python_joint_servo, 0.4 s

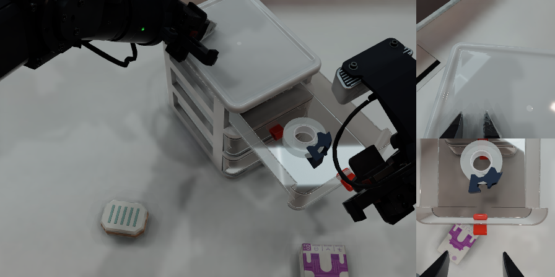R joints 22 82 77 -61 -4 -9, 305 -173 181, 34 22 -92, 52 -85 -1, 45. L joints -26 124 110 -23 18 17, 528 -9 168, 52 -62 -59, -77 -64 0, 13. Camera 71 -3 601, 55 -2 -83, -3 -100 0
right.servo_j([0.378, 1.425, 1.342, -1.058, -0.073, -0.162])
right.gripper.move(0.045)
left.servo_j([-0.459, 2.160, 1.925, -0.402, 0.322, 0.292])
left.gripper.move(0.013)

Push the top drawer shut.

right.servo_j([0.349, 1.266, 0.934, -0.576, -0.124, -0.170])
right.gripper.move(0.040)
left.servo_j([-0.460, 2.166, 1.910, -0.437, 0.308, 0.294])
